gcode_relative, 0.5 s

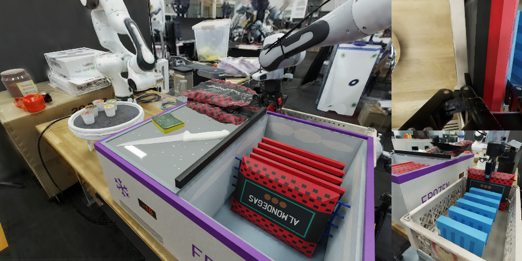R 690 -186 157, -16 -3 -99, -97 -19 16, 37. Camera 258 629 553, 68 -53 -50, -62 -78 -1

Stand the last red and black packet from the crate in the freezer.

G91 G1 X8.6 Y3.4 Z109.4 A0.0 B0.2 C-1.1 S0.2
